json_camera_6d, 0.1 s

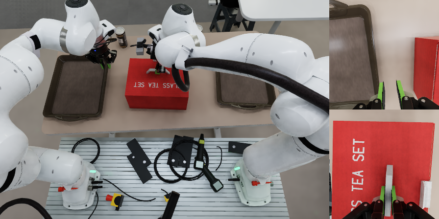R -31 -181 967, -24 42 87, -3 -90 43, 14. L -269 -203 960, 1 41 91, 100 -3 0, 25. Camera 959, -1 -42 -91
{"right": {"position": [-0.031, -0.181, 0.967], "rotation": [-0.969, -0.079, -0.233, -0.029, -0.904, 0.427], "gripper": 0.014}, "left": {"position": [-0.269, -0.203, 0.960], "rotation": [-0.028, -0.910, 0.415, 0.999, -0.032, -0.001], "gripper": 0.025}}

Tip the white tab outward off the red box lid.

{"right": {"position": [-0.033, -0.185, 0.960], "rotation": [-0.969, -0.079, -0.233, -0.029, -0.904, 0.427], "gripper": 0.028}, "left": {"position": [-0.269, -0.203, 0.960], "rotation": [-0.028, -0.910, 0.415, 1.000, -0.031, -0.001], "gripper": 0.025}}
